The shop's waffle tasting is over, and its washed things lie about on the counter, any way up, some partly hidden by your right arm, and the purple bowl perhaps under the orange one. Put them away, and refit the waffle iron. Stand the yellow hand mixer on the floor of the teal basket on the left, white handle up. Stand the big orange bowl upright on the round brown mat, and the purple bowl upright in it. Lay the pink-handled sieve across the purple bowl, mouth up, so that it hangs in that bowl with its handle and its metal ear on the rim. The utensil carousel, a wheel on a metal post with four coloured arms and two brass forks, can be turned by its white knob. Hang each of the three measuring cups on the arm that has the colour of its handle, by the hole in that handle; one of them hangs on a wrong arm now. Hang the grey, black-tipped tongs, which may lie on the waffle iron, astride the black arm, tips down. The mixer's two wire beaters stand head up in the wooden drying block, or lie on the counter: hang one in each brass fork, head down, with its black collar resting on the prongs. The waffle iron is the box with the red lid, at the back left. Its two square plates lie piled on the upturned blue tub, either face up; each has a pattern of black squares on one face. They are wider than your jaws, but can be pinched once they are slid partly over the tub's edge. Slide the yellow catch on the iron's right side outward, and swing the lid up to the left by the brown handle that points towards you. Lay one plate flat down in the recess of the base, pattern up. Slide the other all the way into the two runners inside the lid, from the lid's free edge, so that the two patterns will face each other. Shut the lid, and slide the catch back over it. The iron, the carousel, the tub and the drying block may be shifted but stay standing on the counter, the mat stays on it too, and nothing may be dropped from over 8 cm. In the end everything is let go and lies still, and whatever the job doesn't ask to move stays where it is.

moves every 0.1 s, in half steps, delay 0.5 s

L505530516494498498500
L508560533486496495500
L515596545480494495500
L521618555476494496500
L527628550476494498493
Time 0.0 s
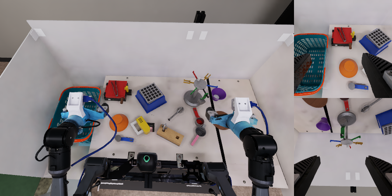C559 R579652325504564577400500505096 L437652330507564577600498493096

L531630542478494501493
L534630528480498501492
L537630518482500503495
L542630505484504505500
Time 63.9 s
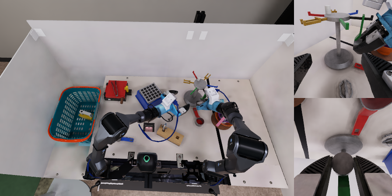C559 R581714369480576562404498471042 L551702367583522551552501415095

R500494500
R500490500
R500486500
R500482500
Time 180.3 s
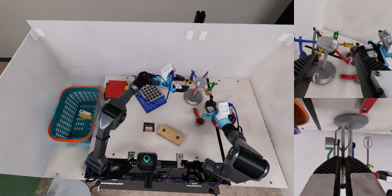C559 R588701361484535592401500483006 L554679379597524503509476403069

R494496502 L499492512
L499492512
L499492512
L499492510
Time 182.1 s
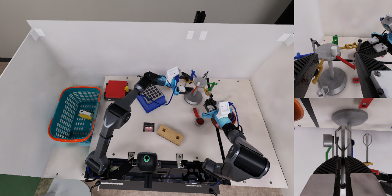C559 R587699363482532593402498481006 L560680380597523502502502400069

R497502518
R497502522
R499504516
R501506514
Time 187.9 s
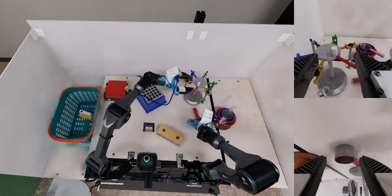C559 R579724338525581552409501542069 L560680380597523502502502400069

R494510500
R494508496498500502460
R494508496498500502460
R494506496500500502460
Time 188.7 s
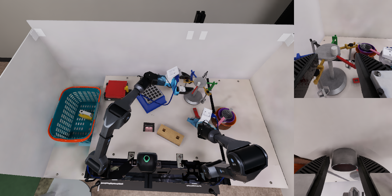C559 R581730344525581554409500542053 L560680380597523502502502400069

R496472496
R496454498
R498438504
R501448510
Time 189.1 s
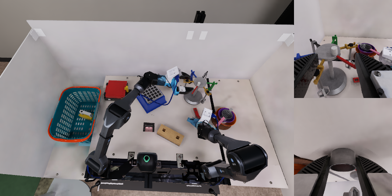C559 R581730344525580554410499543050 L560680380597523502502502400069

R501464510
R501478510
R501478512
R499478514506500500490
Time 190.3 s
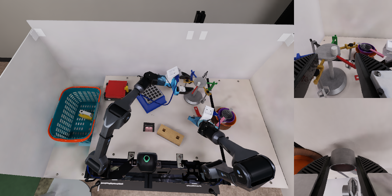C559 R580723343524581553409499542050 L560680380597523502502502400069

R433508514499472512490 L455450521500496498500
R400508522501458518490 L430420526502494496500
R380506528505450522490 L412394527504494496500
R374498532509446523490 L405382518504494496500
R374490534513446523490 L401384510504494498500
R375476538521448521490 L404396500500494502500
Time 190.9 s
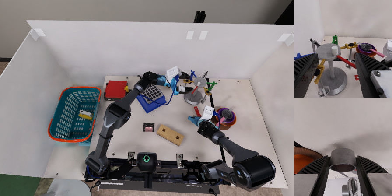C559 R579723343522582553408499540050 L559679381597523503502501400069

R375466540527450522490 L404404492498492506500
R379454542533452520490 L435436476479490511500
R385444545539454516490 L466464460463488516500
R397432548545458513490 L489486453451484517500
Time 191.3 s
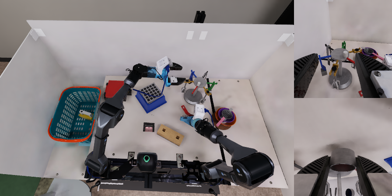C559 R559723347496581558402487512050 L543662387598520509509502400069

R407424550549466511490 L497498452447482517500
R422414555556474510490 L497500456447478517500
R432406556560478508490 L493502457449474515500
R448400557562486504490 L488502463449470515493
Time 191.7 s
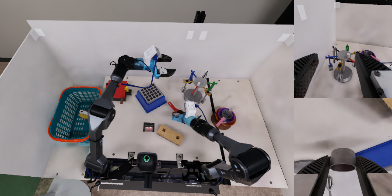C559 R544718352475572564403478487050 L530650387596523513514496401069

R460396558564492502490 L486500467451466513493
R479394555564500496490 L484502473453464511493
R491394552565506494490 L481504477455462509500
R507398547563514488490 L479508481457460507495
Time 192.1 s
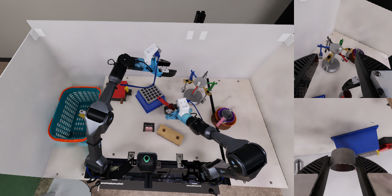C559 R530708358458554573409481463050 L529649380592535515526469409069

R517402543561518486490 L479510485457458507500
R528412538555522485490 L479512491460456505495
R532420530551524485490 L478514495462454504500
R523444519535518490490 L476518498464452502495
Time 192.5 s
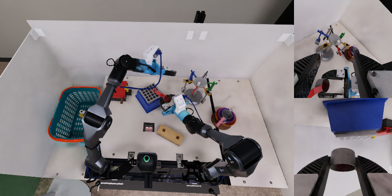C559 R523692367455527585411499454050 L527649374586547521547446430061

R513464509520510495490 L478520503466450502500
R508478504512504501490 L479522509468450500495
R504484502508502502490 L479522511470450498500
R502484502508502504490 L479524513472450498500
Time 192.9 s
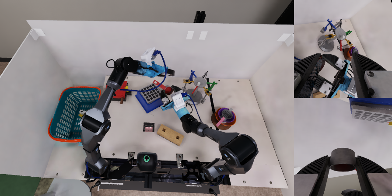C559 R526681373465505593409520464050 L524652372578556527562434459055

R502484502508502502490 L481524515476450498500
R502486502506502502490 L481520515480452497500
R502492502 L481518513482454497500
R500496500 L481516513484456495500
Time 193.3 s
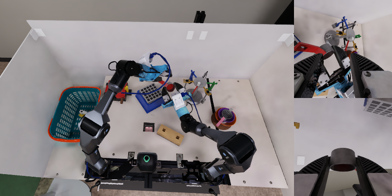C559 R527679374468501595408524469050 L521656371570563534570429488049

L483514513486456495500
L483510515488456493500
L483508513490456493500
L487500511496470496500
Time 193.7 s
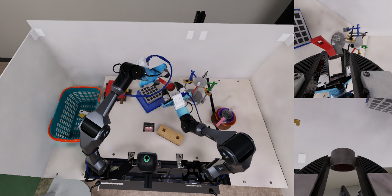C559 R528677374469498595408524470050 L518662372560569540569430519049

L492492507502484496500
L496488506506496498500
L498486506508498501500
L498486506508500501500
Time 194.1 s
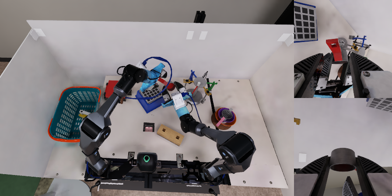C559 R528677374469498595408524470050 L516666373551573546559432543049

L498486504506500500500
L500488504
L500494502
L500494502
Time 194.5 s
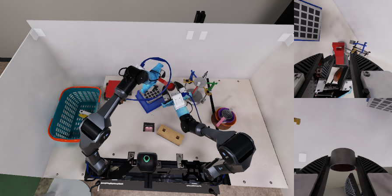C559 R528677374469498595408524470050 L515667374547574548554433550049

L500494502
L500496500
hold
hold
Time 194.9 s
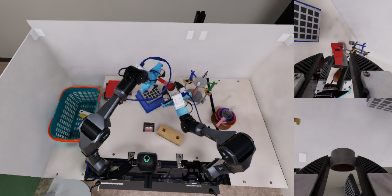C559 R528677374469497595408524470050 L515667374547573549554432549049

hold
hold
L509512509
L521526515502500500500
L525534520
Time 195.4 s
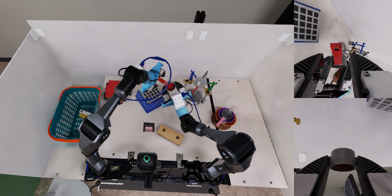C559 R528677374469497595408524470050 L515666374547573550554431549049

L525546522
L519550519
L513546515494498504500
L507536508496498504500
L504526504
L502520502496498502460
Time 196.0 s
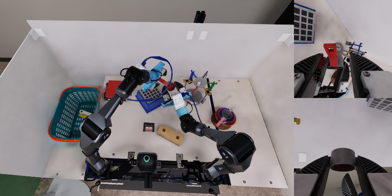C559 R528677374469497595408524470050 L517666376548570552553429546049

L500520500494498502460
L500520500494498502466
R494504498 L502514502498498500481
R494504498 L502512502498500500481
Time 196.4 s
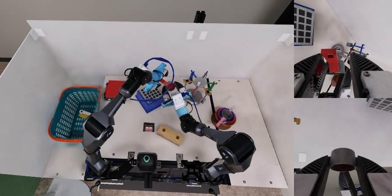C559 R528677374469497595408524470050 L519670379548571552554430546049

R494502498 L502510502498500500481
R496500498 L504508502
R496500498 L502506502
R496498498 L502504502
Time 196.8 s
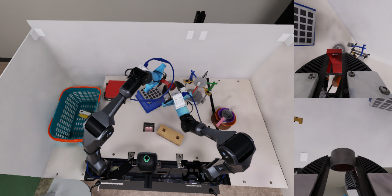C559 R529676375470497595407525472050 L519671378547572551555431547020

R496498498 L502504502
R496496498
R496496498
R496496498
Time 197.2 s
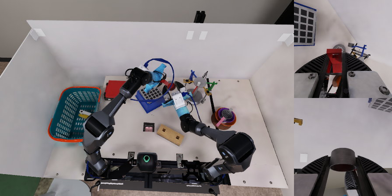C559 R529677375470498595407525472050 L519672378547572551554431548020

R496496498
R496496498
R498496498
R498496498
R498496498
R496496498
R496494498
R498496498502498502515
R498496498502498502515
R498496498502498500512
R510510505498504496500 L498490494
R517520511494508496500 L497482492
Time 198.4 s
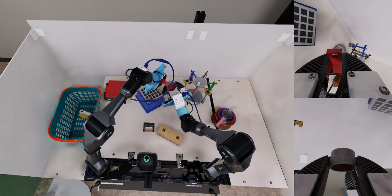C559 R529678375470499595407525471050 L519673378547572551554431548020

R517520511494508496500 L497480492
R515518509494506496500 L497482492
R517518487494504498500 L496486494
R520516465494502498500 L498492496
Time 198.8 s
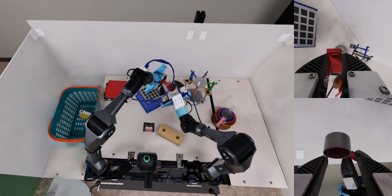C559 R526674373466494594408523468063 L520675380546573550555432549020

R523514449 L498498496
R522510443
R512506461
R507502480
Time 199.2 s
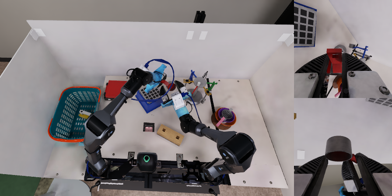C559 R527675373468495594408524470063 L519673379547572551554431548020

R504496492
R504494494
R504494494
R502496494
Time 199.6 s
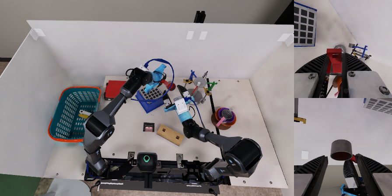C559 R530677367468498595408524470063 L519673379546572551554431548020

R502498496
hold
hold
hold
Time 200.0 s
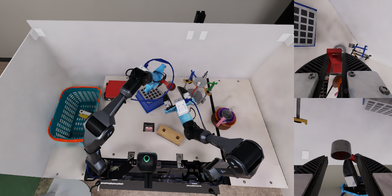C559 R530677365468498595408524470063 L519673379546572551554431548020

hold
R513478511492502505500
R529456520485502509500
R541438521479502511500
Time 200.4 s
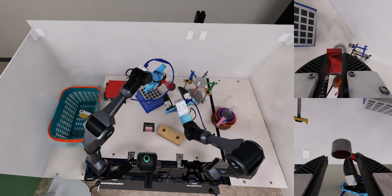C559 R531677365468497595408524470063 L519673379547572551555431548020

R545430515477500511500
R548430499476498506500 L507522484505508514490
R551432487474500504500 L514544469508516529490
R556440471474502500500 L519556459515526541490
R561446460472504498500 L518558463521530545490
R566456444470506498500 L520552471525532546490
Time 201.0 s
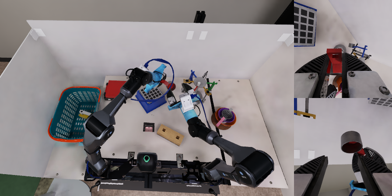C559 R536669367470502596406518471063 L519673379547572551555431548020

R568462434468510498500 L521542479527532542490
R573474422466516498500 L531534488532536538490
R581484417464520496500 L537536492532538538490
R586498407460526495500 L546536499532540536490
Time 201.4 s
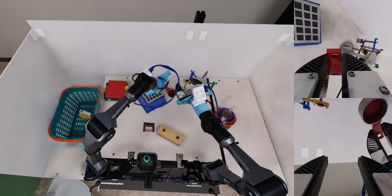C559 R547655364471515595405510470063 L523681371540578548572441537020

R585506397456530497500 L552534501534540534490
R585516391454536501500 L564528506534542530490
R587522387454540503500 L571522511536544528490
R577520399460538503500 L579518513537544524490
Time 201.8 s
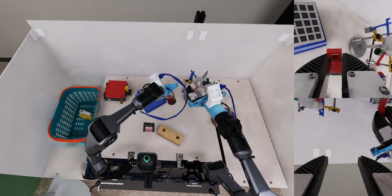C559 R556649354476528593404506473063 L527686366534578552586452516020

R564516412466534504500 L587512516539546520490
R540508444480522503500 L587506514537544518490
R524504471490514501500 L585504511535542516490
R513502489496508500500 L578504507533538516490
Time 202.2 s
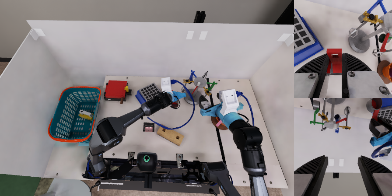C559 R569649338490549587401503487063 L535691365534576556594468487020

R508498495 L574506505533536514490
R508498497 L562502508525528510490
R508498497 L551500515520520507490
R506498496 L531496516514512505490
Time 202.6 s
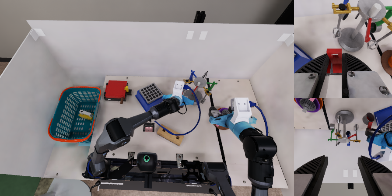C559 R577651325502561579400500502063 L548694366540570559590483459020

R504498498 L517496513510506503490
L507498508506502500490
L505498508
L505498508
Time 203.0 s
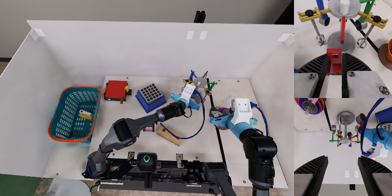C559 R578651325503562579400500504063 L559696366547565560581495442020

L506498506
L506498506
L504498504
L504498502
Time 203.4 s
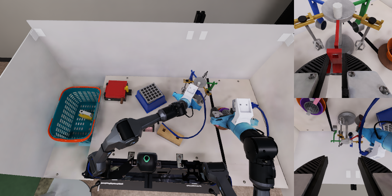C559 R579651324504562578400500505063 L561696367548564561579498439020

hold
hold
hold
hold
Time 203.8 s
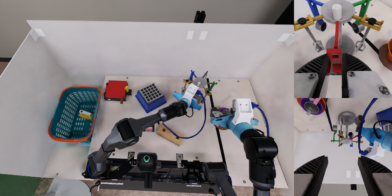C559 R579651324504562578400500505063 L562696367548563561579500438020

L500500504
L499500510
L501500510
L501502512500498498490
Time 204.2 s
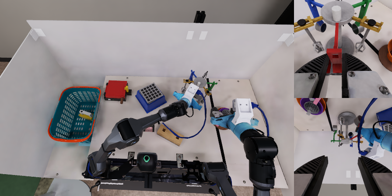C559 R579651324504562578400500505063 L562695368548562562579500438020

L499504510
L499506510
L499504512
L501504512
L501504510
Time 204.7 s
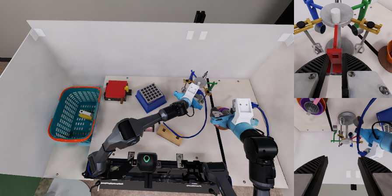C559 R579651324504562578400500505063 L563695368549561562579500438020

L499504510
L497504510
L497504510
L497504510
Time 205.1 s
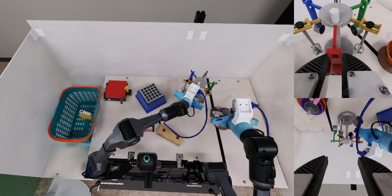C559 R579651324504562578400500505063 L564695368549561562579500438020

L497504510
L497502510
L496502508
L496502508
L498500504
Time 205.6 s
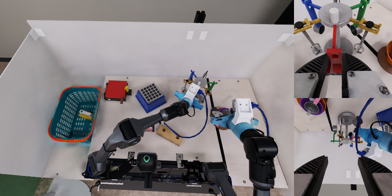C559 R579651324504562578400500505063 L564695368549561562579499438020

hold
hold
hold
hold
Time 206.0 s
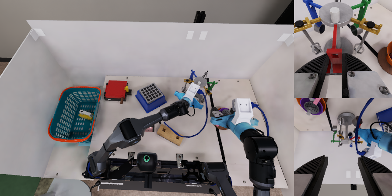C559 R579651324504562578400500505063 L564696369549562562579499439020

L500500500
L498500500
L496500500
L494502500
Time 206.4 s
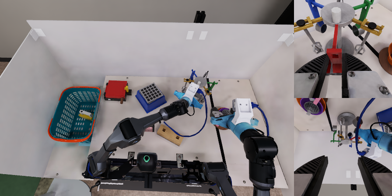C559 R579651324504562578400500505063 L564696370549562562579499439020

L494500500
L494496500
L494492500
L494492500
L494494500
L494494500
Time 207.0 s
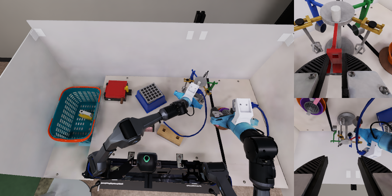C559 R579651324504562578400500505063 L564697370549562562579499438020

L496494498
L498494498
L500494496
L500494496
L500496496
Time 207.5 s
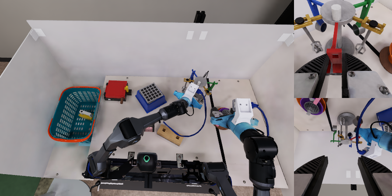C559 R579651324504562578400500505063 L564697370549562562579499438020

hold
hold
hold
hold
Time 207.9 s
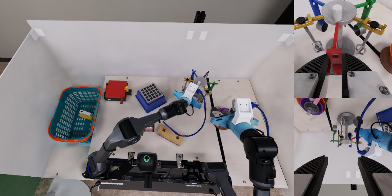C559 R579651324504562578400500505063 L563697370549561562579499439020

hold
hold
hold
L498498502
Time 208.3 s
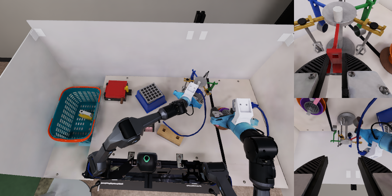C559 R579651324504562578400500505063 L563696370549561562579499439020

L498498502
L500498504
L502498504500498500490
L504498504
L506500504
L508506504
L510506503
L510506501
L512506501
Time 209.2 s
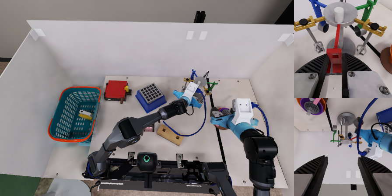C559 R579651324504562578400500505063 L562695371548561563580499440020

L512506501
L512506501
L510506501
L510504499
